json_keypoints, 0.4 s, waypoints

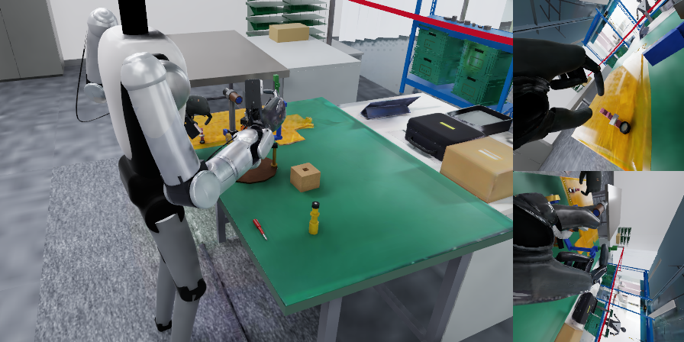R 380 -86 325, 4 99 15, 95 -8 29, 30, tips 71 132 67, 40 132 143, 26 99 68, 2 107 72, -20 113 68. L 308 296 86, 27 35 -90, -91 40 -12, 27, tips 50 -125 89, 6 -129 146, -8 -97 68, -29 -99 69, -49 -97 67. Camera -161 -1176 768, 38 77 -51, 90 -44 0
{"right": {"points": [375.4, -205.0, 307.0, 356.5, -84.4, 318.2, 403.9, -88.6, 332.6], "thumb": [71.1, 132.1, 66.6], "index": [40.2, 132.4, 142.8], "middle": [25.9, 99.5, 68.3], "ring": [1.7, 106.8, 71.6], "little": [-20.5, 113.1, 67.7]}, "left": {"points": [275.0, 254.1, 193.7, 286.2, 305.5, 83.3, 329.2, 286.3, 88.9], "thumb": [50.2, -124.8, 88.8], "index": [6.1, -129.3, 146.3], "middle": [-8.4, -96.6, 67.7], "ring": [-29.4, -99.3, 69.4], "little": [-49.2, -97.3, 67.4]}}

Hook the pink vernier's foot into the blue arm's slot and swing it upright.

{"right": {"points": [375.3, -205.0, 307.0, 354.3, -84.2, 317.4, 406.0, -88.7, 333.1], "thumb": [70.5, 132.4, 66.0], "index": [40.2, 131.7, 142.5], "middle": [25.9, 99.4, 68.5], "ring": [1.6, 106.9, 71.4]}, "left": {"points": [272.9, 256.2, 186.4, 281.2, 308.8, 75.8, 327.9, 288.4, 81.5], "thumb": [50.0, -125.0, 88.5], "index": [6.2, -129.1, 146.2], "little": [-49.2, -97.4, 67.3]}}
